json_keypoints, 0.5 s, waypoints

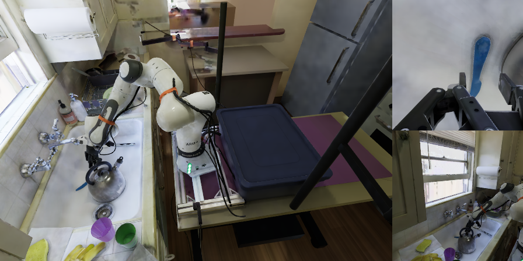R 579 -162 -116, 23 36 -90, -74 66 7, 47. Camera 49 618 865, -10 -72 -69, -99 14 0
{"arm": {"points": [550.5, -205.4, -7.4, 603.5, -184.1, -118.1, 553.8, -139.6, -113.1]}}

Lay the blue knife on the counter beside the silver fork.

{"arm": {"points": [549.5, -204.0, -22.0, 598.2, -179.0, -132.3, 556.6, -141.9, -128.1]}}
